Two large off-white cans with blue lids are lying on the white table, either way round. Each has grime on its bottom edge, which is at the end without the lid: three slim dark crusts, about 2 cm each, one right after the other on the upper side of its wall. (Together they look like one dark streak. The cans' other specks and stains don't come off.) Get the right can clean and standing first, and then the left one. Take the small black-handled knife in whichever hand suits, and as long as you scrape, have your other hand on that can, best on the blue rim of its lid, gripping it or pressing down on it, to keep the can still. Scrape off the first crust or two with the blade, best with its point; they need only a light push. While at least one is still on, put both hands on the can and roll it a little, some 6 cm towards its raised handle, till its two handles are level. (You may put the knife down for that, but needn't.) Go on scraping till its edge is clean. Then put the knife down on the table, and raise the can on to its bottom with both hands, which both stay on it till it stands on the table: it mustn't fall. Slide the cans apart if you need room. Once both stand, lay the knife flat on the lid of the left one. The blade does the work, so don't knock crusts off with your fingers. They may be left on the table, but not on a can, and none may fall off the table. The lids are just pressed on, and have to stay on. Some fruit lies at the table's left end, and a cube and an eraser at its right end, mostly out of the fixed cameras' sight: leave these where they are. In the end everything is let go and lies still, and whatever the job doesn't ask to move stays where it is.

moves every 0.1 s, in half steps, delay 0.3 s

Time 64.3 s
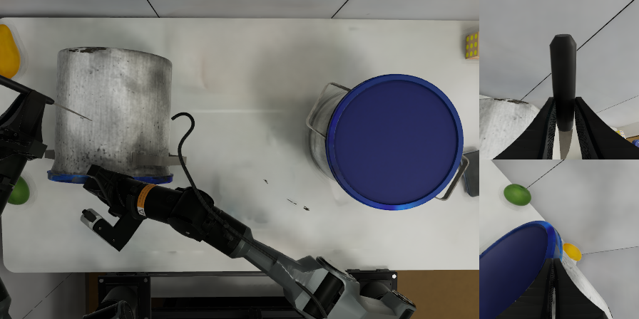C595 R433710222414550513465425556000 L426671263530533589577436497018

R502512500 L473550568511498533490
R502512500 L490538551506500526490
R502512500 L508524529503504516490
R502512500 L518514519501506508490
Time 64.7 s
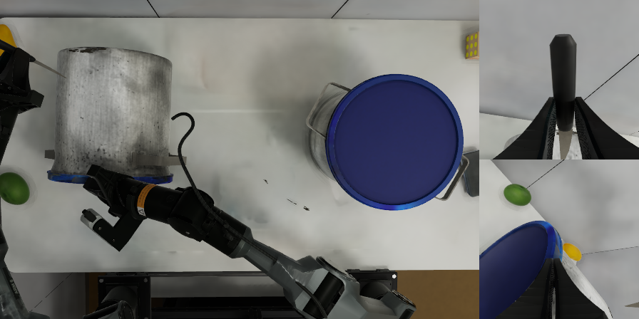C595 R433710222414550513465425556000 L414687279518535592589454500018

R502512500 L519500511502506504490
R502512500 L514490505
R502512500 L512486503504504504490
R502512500 L512484503504504504490
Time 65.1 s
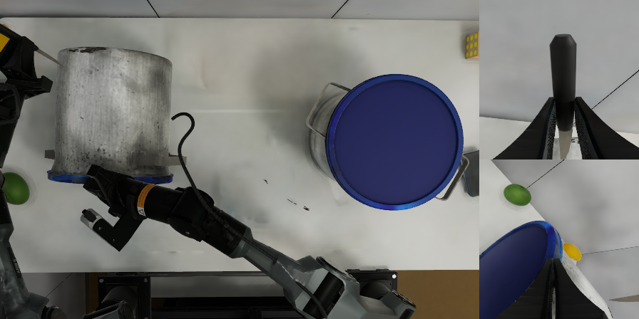C595 R433710222414550513465425556000 L414695284516537592592461500018

R502512500 L512484503504504504490
R502512500 L512484503
R502512500 L510484503
R502512500 L506486502
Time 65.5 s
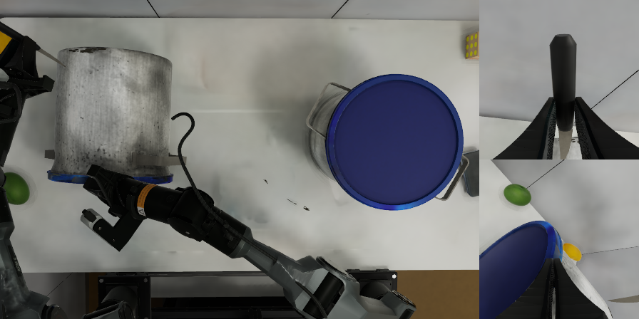C595 R433710222414550513465425556000 L414695284516537592592461500018

R502512500 L504490500
R502512500 L502494500
R502512500 L502494500
R502512500 L502496500
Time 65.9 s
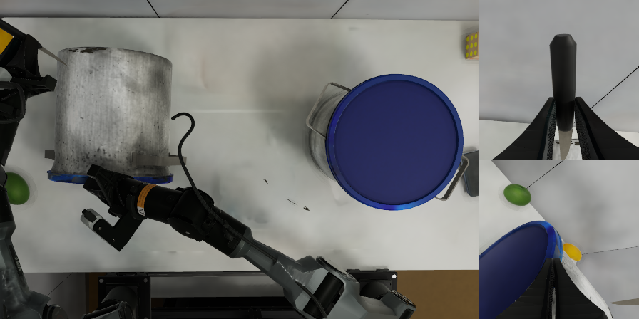C595 R433710222414550513465425556000 L415694284517536592592462498018

R502512500
R502512500
R502512500
R502512500 L506510504498502498490
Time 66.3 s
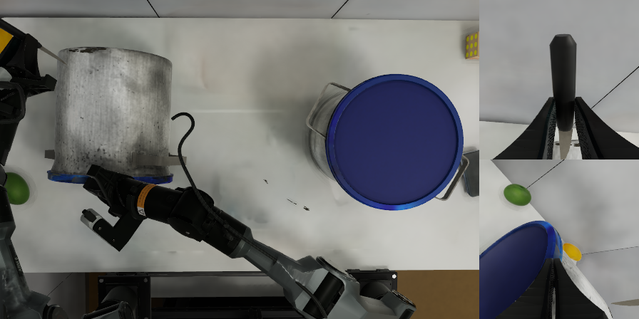C595 R433710222414550513465425556000 L415693284517536592592462498018

R502512500 L513520509
R502512500 L515526515496504498490
R502512500 L516534519494504498490
R502512500 L506530526
R502512500 L502520528498502498490
R502512500 L501516532
R502512500 L501516532500502500490
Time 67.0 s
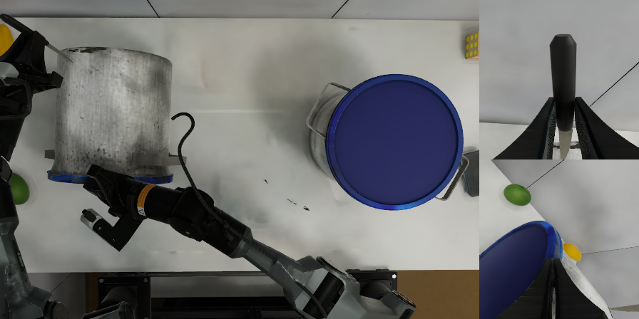C595 R433710222414550513465425556000 L418695286519536591592461496018

R502512500 L503516534
R502512500 L503514534500502502490
R502512500 L503516534500502500490
R502512500 L503516532500502502490
